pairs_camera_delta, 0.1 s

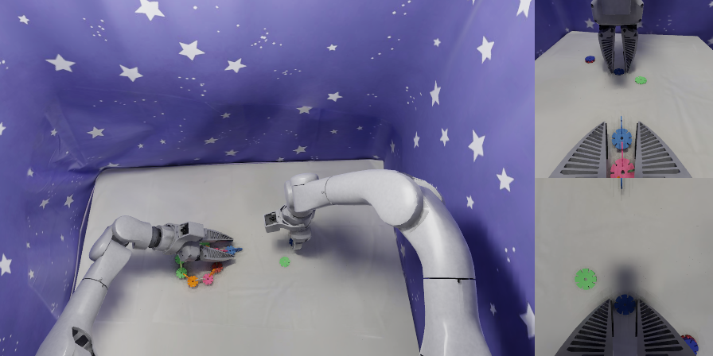R 85 195 1330, 1 47 88, -15 -87 47, 35. L -117 212 1289, 76 22 62, 13 87 -47, 43. Camera 1281, 0 -47 -88

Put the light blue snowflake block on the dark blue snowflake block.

R: position x=+0 y=+0 z=+5 rotation rx=+0.3 ry=-0.2 rz=-0.5 grip=-1 | L: position x=+0 y=+0 z=+0 rotation rx=+0.1 ry=+0.0 rz=+0.0
